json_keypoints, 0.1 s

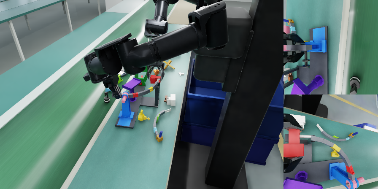R 248 -45 163, -12 48 -87, 99 11 -7, 58. L 409 144 149, -33 -4 -94, 10 -99 1, 12. Camera 52 989 788, 21 -79 -57, -97 -26 0
{"right": {"points": [262.6, -103.3, 267.5, 209.7, -49.6, 166.3, 287.3, -41.2, 160.5]}, "left": {"points": [448.2, 148.6, 262.1, 410.4, 127.7, 149.0, 407.1, 159.7, 148.7]}}

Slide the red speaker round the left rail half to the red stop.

{"right": {"points": [261.9, -96.1, 267.7, 215.9, -41.0, 166.1, 281.2, -35.5, 160.8]}, "left": {"points": [448.0, 148.8, 262.1, 409.7, 133.7, 148.9, 407.6, 153.6, 148.7]}}
